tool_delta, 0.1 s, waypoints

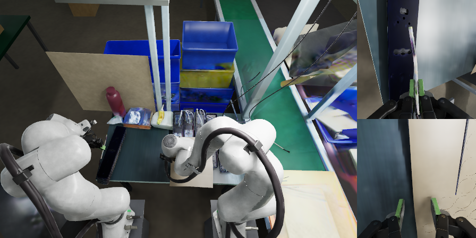R -25 1161 444, 1 99 10, 100 0 -6, 43. L -443 1077 489, 47 88 -2, 88 -47 -3, 4. Camera 1197, 1 84 54, 100 -1 0

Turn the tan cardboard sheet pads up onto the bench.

R501494506501500502501 L500500500500500500496
